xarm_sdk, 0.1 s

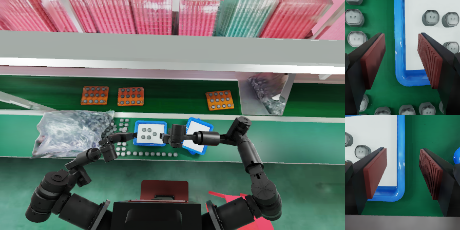R 399 -21 75, 39 14 -91, -4 -98 -17, 40. L 402 204 72, 38 -17 -91, -4 -99 17, 39. Camera 47 -41 1286, 38 -1 -93, 2 -100 2
right.set_servo_cartesian([398.9, -21.2, 75.4, -169.5, -22.2, -6.1])
right.set_gripper_position(395)
left.set_servo_cartesian([401.8, 203.8, 71.6, 169.5, -22.1, 1.8])
left.set_gripper_position(383)

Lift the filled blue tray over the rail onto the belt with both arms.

right.set_servo_cartesian([401.7, -18.7, 68.4, -169.3, -22.1, -6.0])
right.set_gripper_position(397)
left.set_servo_cartesian([405.4, 203.7, 65.3, 169.6, -22.2, 1.8])
left.set_gripper_position(394)
